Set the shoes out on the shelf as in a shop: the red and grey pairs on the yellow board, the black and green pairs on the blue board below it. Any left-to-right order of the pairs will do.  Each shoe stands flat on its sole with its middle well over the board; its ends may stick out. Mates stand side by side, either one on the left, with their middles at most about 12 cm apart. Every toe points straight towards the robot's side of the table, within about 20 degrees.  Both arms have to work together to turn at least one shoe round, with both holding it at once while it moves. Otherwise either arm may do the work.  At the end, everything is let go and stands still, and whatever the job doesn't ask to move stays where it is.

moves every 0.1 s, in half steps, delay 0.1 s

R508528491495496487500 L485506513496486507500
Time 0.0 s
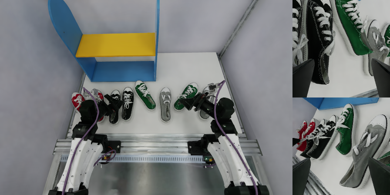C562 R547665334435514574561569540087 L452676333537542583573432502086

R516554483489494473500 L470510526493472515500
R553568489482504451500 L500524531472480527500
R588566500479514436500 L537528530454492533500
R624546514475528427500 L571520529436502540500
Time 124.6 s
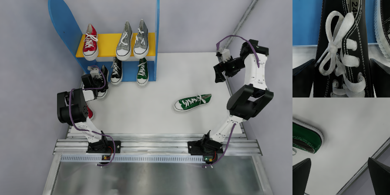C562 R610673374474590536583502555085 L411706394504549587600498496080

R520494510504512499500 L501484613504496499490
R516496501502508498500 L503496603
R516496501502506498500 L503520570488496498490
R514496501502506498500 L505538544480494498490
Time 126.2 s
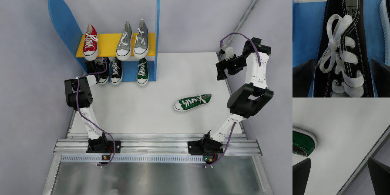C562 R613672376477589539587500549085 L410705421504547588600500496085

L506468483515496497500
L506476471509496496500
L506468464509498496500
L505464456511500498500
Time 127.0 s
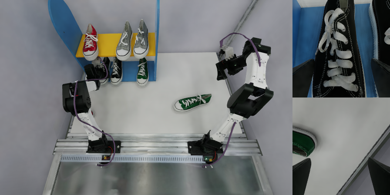C562 R613672376477589539587500549085 L412699411504537593600500495085

L498502334491502496500
L501506331487502495500
L505500350488500498500
L508500367488498498500
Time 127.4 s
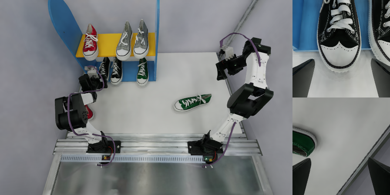C562 R613672376477589539587500549085 L411696388504538592600499497085

L552514399484506497500
L594534416478514495500
L641542432474526497500
L673544437472532498500
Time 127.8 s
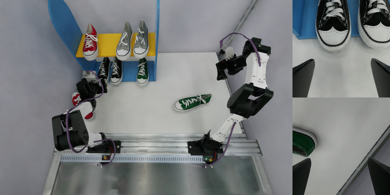C562 R613672376477589539587500549085 L418689377507535593600500492085

L681538438473534500500
L675534437473532500500
L670534440475532503500
L667528445474530505500
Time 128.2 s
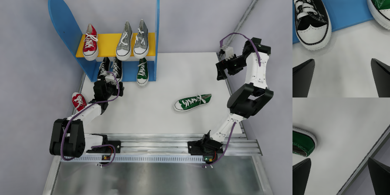C562 R613672376477589539587500549085 L450689371531539587594500466085

L667514454480532506500
L668512460480532506500
L665522455478534510500
L665528453477534511500
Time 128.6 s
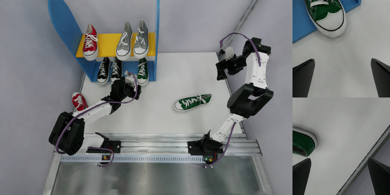C562 R613672376477589539587500549085 L481686365551542575583500444085

L663528453479536514500
L663526453478536516500
L659528452480536518500
L658530450479538520500
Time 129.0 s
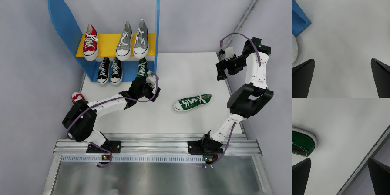C562 R613672376477589539587500549085 L512685360565547559567500426085

L652534446479540522500
L649538442479542524500
L645540441480544526500
L640542436480546528500
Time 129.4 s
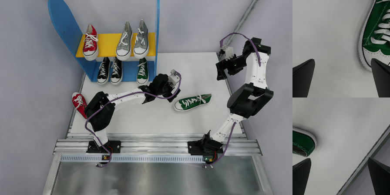C562 R613672376477589539587500549085 L541683356574551544551499414085

L640532446485542523500
L640522456490538518500
L614518473496528509500
L589518484502520500500
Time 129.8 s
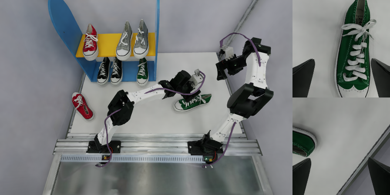C562 R613672376477589539587500549085 L569680353581552528534499406085

L530560482496512509500
L496592481492506517500
L483590482490504518500
L479584481490502516500
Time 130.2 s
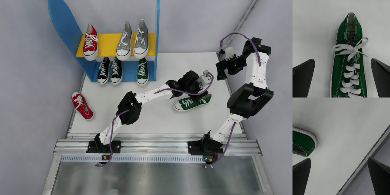C562 R613672376477589539587500549085 L577683352583550525529500404085

L483570482491502514500
L485560483493502513500
L487550485493502513500
L487548485493502513500
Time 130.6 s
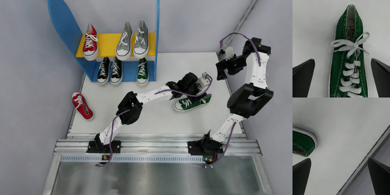C562 R613672376477589539587500549085 L577686352582552524529500404085

L485548485493502513500
L485548485493502513500
L485548485493502513500
L488538487494502511500
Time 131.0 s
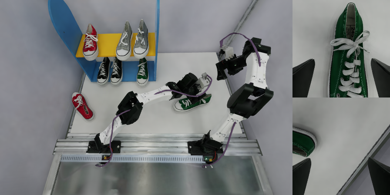C562 R613672376477589539587500549085 L576688352581553524528499404085

L492524490496502507500
L495512493
L497504495
hold
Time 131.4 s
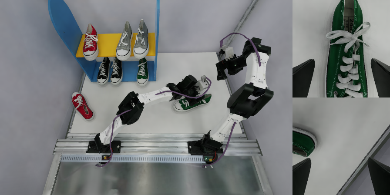C562 R613672376477589539587500549085 L575692350579557522528499404085

hold
L500496500
L500496500
L500496500
L500496500
L500496500
L500494500
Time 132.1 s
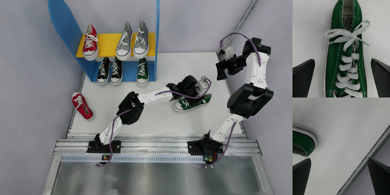C562 R613672376477589539587500549085 L575693350579558522528498404085

L502492500
L502492500
L502492500
L502492500
L511488506504500491500
L522482513508498483500
L518518510507498485500
L513552505504496489500
L504582499501496496500
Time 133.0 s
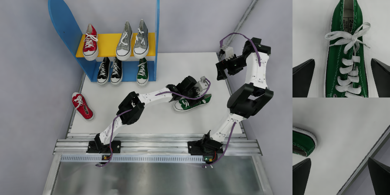C562 R613672376477589539587500549085 L575695350580555522527499404085

L499594494498496502500
L502580498
L500568502500496502500
L501546506
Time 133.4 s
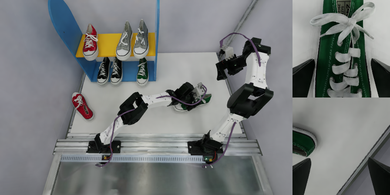C562 R613672376477589539587500549085 L574707348579557521527499404085

L502530509
L503524507
L501524506
L501522506
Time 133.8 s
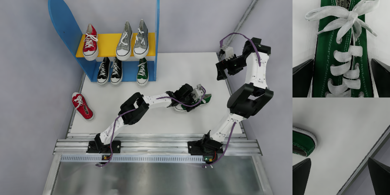C562 R613672376477589539587500549085 L574709348580557521527499404085

L501522506
L499522506
L499524506498496502500
L490522500494496507460
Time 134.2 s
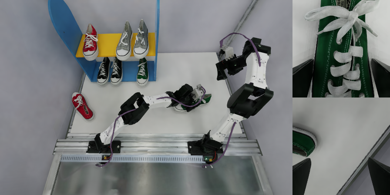C562 R613672376477589539587500549085 L574710348580556522527499404085

L482516496491496512460
L484478499492494509460
L487440505494490507460
L468402518496474501460
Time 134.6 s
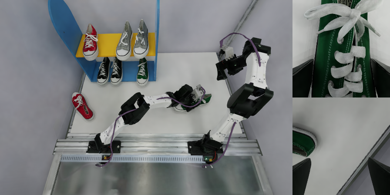C562 R613672376477589539587500549085 L574711348579557522527499404083

L449364530499458496490
L403342533502442492490
L368322535508432490490
L347312535512426482490
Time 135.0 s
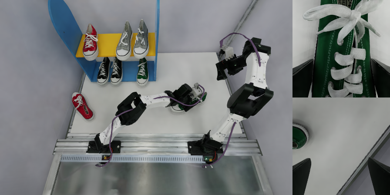C562 R613672376477589539587500549085 L564708348570564530541498409083

L342312542517420479490
L337330547519418477490
L330356548519416479490
L322384550516418483490
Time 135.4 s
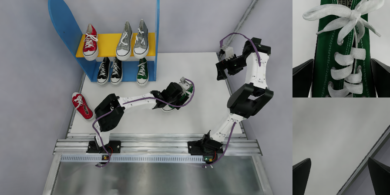C562 R613672376477589539587500549085 L541690348558562553566501425083

L316400549516418483490
L317412551518420483490
L319420552520424482490
L327434562523430480490
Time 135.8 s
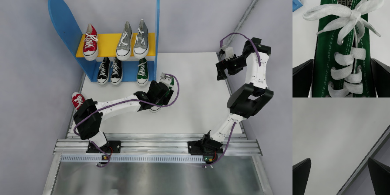C562 R613672376477589539587500549085 L516682351539559571587503451083

L330446568523436478490
L339464582527444479490
L351472593530454476490
L356498598529460480490
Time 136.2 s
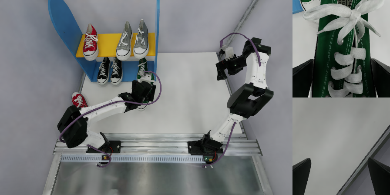C562 R613672376477589539587500549085 L490684358519556580597502476083

L360520601526468485490
L385528580518476492490
L411528561513482497490
L458502544513490497490
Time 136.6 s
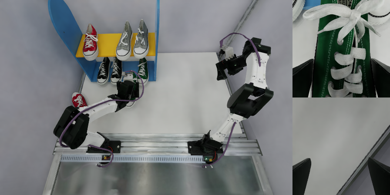C562 R613672376477589539587500549085 L465696367502556583600501496083

L491480533515498495490
L504462531518498494490
L504454531520498494490
L500458529517496495490
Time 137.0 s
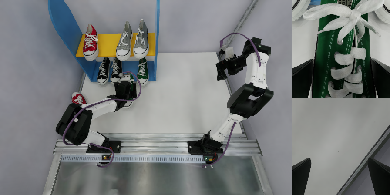C562 R613672376477589539587500549085 L462700369501557582600502498083

L500460527515496495490
L499464524513496495490
L500468520511496496490
L499472516509498498490
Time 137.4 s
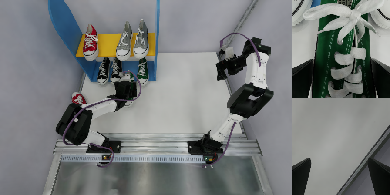C562 R613672376477589539587500549085 L462698370502554584600501497083

L499476514509498498490
L499478512506498499490
L500480508507498497490
L501484506
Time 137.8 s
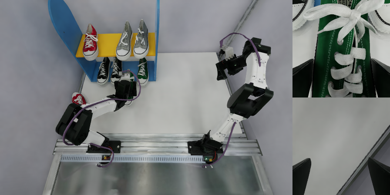C562 R613672376477589539587500549085 L462697371502552585600500498083

L500490502
L498494500
hold
hold
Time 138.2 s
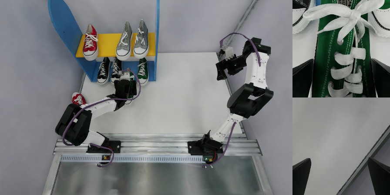C562 R613672376477589539587500549085 L462695372502550586600500498083

hold
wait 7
L506496511502502498490
L511488525507504497490
L512490558513504497490
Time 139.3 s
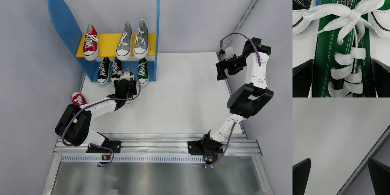C562 R613672376477589539587500549085 L462695372502550587600500498083

L514498589517504495490
L511540603510504500490
L508576598499506504490
L507578593493508505490
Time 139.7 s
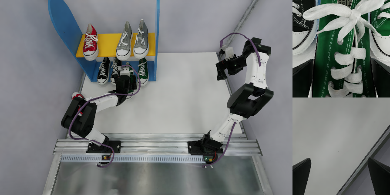C562 R613672376477589539587500549085 L462695384499544590600499501083

L509564594491508504490
L512532605496508501490
L516516610498508500490
L515520603494508501490
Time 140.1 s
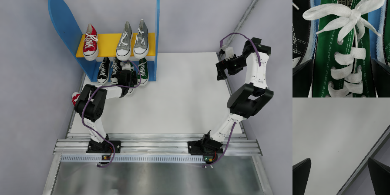C562 R613672376477589539587500549085 L461702400497546589600500503083

L511536590487506501490
L508562559477508501490
L508580530469508502490
L507584506467508501490
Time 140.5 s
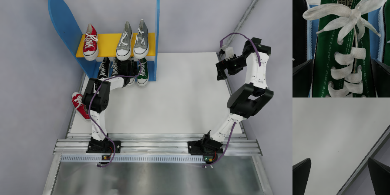C562 R613672376477589539587500549085 L461700417497544590600499504083

L509582498469508502490
L511566494476508499490
L511554496482506498490
L509544494486506497490
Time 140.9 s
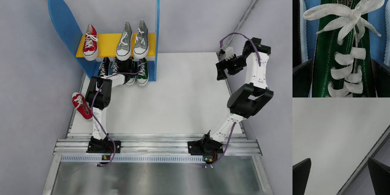C562 R613672376477589539587500549085 L461706419497552585600501503083

L509538494488504498490
L508534493490504498490
L509534494490504498490
L509514504501504496514
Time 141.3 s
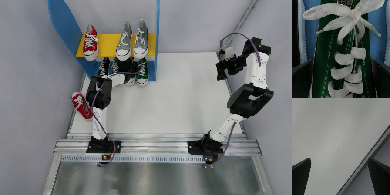C562 R613672376477589539587500549085 L461707420497553585600501503083

L510496512511504496500
L509476508521504498500
L506464499525504499500
L503482478514504503500
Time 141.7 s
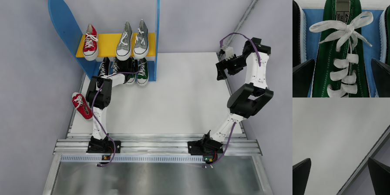C562 R613672376477589539587500549085 L462701423498545589600498503085

L495498464505504505500
L497510454499502504500
L499520447497500503500
L503522411
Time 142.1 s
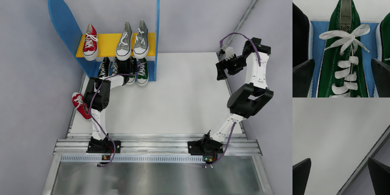C562 R613672376477589539587500549085 L461696422497537593600497504085

L508524377493500503500
L510528345491502502500
L511532333487502503500
L506530329487500503500
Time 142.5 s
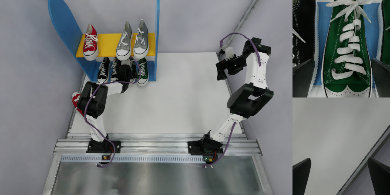C562 R613672376477589539587500549085 L460696405496537593600499504085

L499538324481500504500
L490562324466502507500
L484582327453504510500
L449596338432498512500
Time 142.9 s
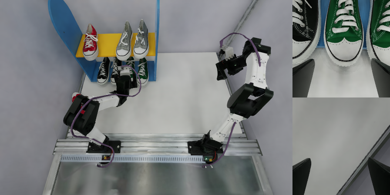C562 R613672376477589539587500549085 L462691384498536593600498503085

L415608341414490512500
L382596352404482508500
L365578357399478503500
L363552367401476493500
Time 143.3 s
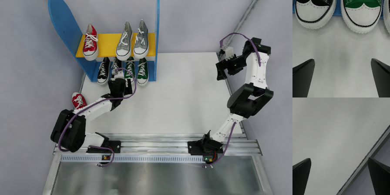C562 R613672376477589539587500549085 L451692369491555583599500511085

L371534366403476486500
L376534361402476479500
L382536354400476473500
L386536351399478466500
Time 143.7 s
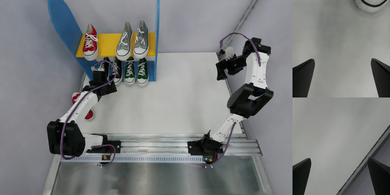C562 R613672376477589539587500549085 L425686361480576562595499532085

L392536352398478460500
L397534358400478452500
L404526363405476445500
L407524397427476448500
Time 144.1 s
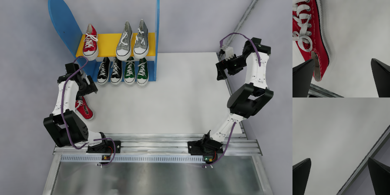C562 R613672376477589539587500549085 L399683350479593531585501553085

L413526428446476454500
L455542450461486461500
L494556462471496465500
L537564459471504465500
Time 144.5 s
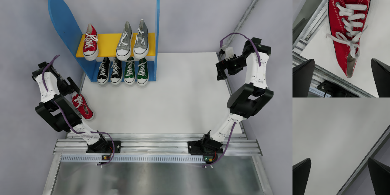C562 R613672376477589539587500549085 L378683345485598514576502566085

L544566456472500468500
L542560456474498470500
L542556456473498472500
L542554456475498472500
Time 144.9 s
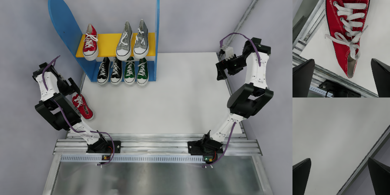C562 R613672376477589539587500549085 L378684345487598512577502564086

L542552458475498472500
L542554458475498472500
L542552458475498472500
L539546459477498475500
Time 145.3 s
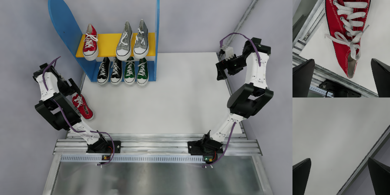C562 R613672376477589539587500549085 L379687344489599510577502564086

L533528468482498480500
L523506480490498488500
L517494489495498493500
L509494494
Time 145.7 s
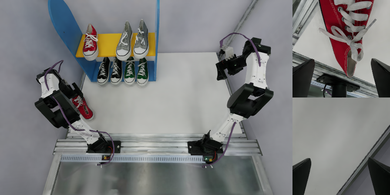C562 R613672376477589539587500549085 L382692340498600502576500565086

L504494499
L500494502
L497496503
L497496505
